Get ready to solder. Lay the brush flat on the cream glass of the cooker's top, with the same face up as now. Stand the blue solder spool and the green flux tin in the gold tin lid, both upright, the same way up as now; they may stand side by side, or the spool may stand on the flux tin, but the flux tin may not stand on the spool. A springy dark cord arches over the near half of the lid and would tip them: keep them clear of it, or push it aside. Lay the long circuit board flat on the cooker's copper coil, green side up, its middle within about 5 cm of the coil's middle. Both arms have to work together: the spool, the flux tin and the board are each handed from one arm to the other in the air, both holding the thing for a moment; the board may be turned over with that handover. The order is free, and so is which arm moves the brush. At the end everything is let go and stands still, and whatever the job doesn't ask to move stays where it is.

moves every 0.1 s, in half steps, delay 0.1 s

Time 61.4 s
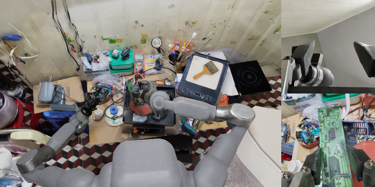C564 R493770383459574553591531526039e611709320 L455739374565438543446422469059e379737271

R538560478509508477490e490532500 Le504508493
R538560478509508477490e488536497
R538562478509508477490
R520538484505504487490
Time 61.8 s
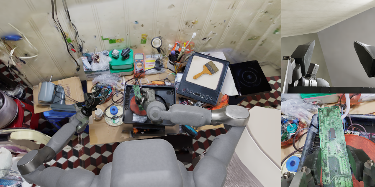C564 R501781380476575562597513522039e609714320 L455739373566438543446422469059e380738271

R516536485502502490490
R520534492505504489490
R523542489503504486490
R514526493502502492490
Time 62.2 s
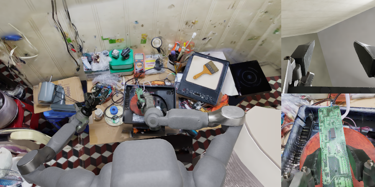C564 R505788378484574565598504520039e607717320 L455739374565438543447422469059e380738271

R507522497
R504522501
R504524499500502498490
R504520499
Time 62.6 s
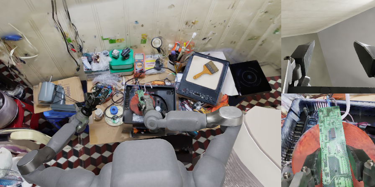C564 R507793377486574565598501519039e606719320 L455739373566438543446422469059e380738270

R504518499
R504516501
R504516501
R502516500500502498490
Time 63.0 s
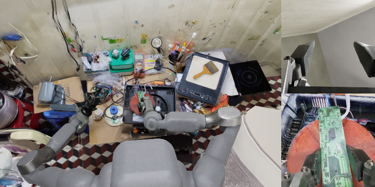C564 R507796377487574566598501519039e605720320 L455739373566438543447422469059e380738270

R502510500
hold
hold
hold
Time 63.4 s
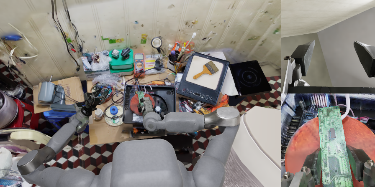C564 R507798377488574566598500518039e604721320 L455739373566438543447422469059e380738270

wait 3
R500498500500500500522
R500498498500500500522
R500498498500500500518
R501496496500498500506
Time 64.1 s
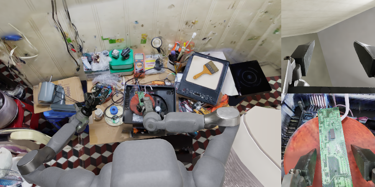C564 R507798377488574566598500518057e604721320 L455739373566438543447422469059e380738270

R501464494
R502430492
R497400493
R497392493
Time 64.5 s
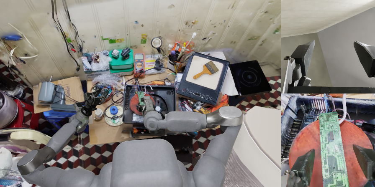C564 R508790375488575565598499518059e606718321 L455739373566438543447422469059e380738270

R497428497
R497468503
hold
hold
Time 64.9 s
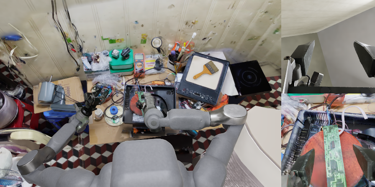C564 R508779375488574566598500519059e607713321 L455739373566438543447422469059e380738270

hold
hold
hold
hold
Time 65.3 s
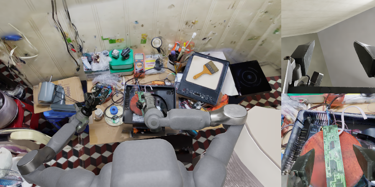C564 R508779375488574566598500519059e607713321 L455739373566438543447422469059e380738270

hold
hold
hold
hold
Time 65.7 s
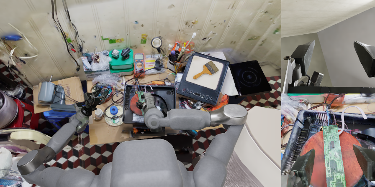C564 R508779375488574566598500519059e607713321 L455739373566438543447422469059e380738270

hold
hold
hold
hold
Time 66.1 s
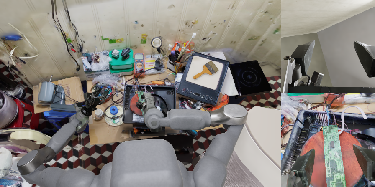C564 R508779375488574566598500519059e607713321 L455739373566438543447422469059e380738270

done
